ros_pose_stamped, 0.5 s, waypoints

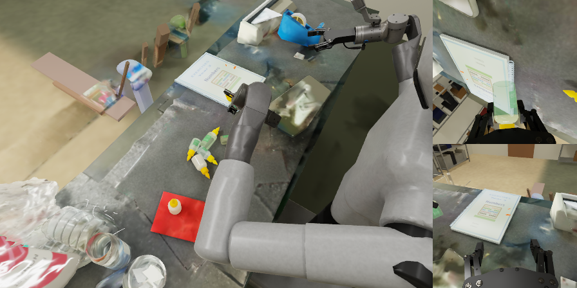R 370 -424 188, 88 39 -28, 41 -91 -1, 72. L 482 -100 98, 43 -50 -75, 0 83 -56, 36. Camera 201 427 761, 30 -44 -84, -83 -56 0
right_pose: {position: {x: 0.3699, y: -0.4241, z: 0.1875}, orientation: {x: -0.783, y: -0.162, z: -0.587, w: 0.129}}
right_gripper: {position: 0.0724}
left_pose: {position: {x: 0.4816, y: -0.1003, z: 0.0982}, orientation: {x: -0.063, y: 0.933, z: -0.284, w: 0.214}}
left_gripper: {position: 0.0357}

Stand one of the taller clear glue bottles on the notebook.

left_pose: {position: {x: 0.5111, y: -0.1680, z: 0.0890}, orientation: {x: 0.217, y: 0.907, z: -0.164, w: 0.320}}
left_gripper: {position: 0.0202}
